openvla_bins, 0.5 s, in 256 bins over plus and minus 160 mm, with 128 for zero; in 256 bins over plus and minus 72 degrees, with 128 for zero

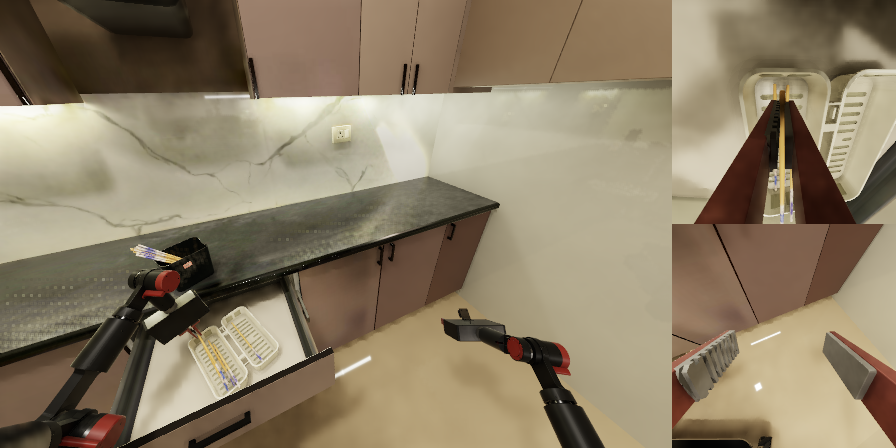R 427 352 785, 3 22 97, 100 -1 -3, 70. L -470 369 736, 9 78 62, 66 -51 55, 3. Base. Camera 580, -2 -86 -51

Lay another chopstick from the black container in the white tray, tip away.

128 128 128 128 128 128 255 131 161 147 128 128 128 1 128 128 128
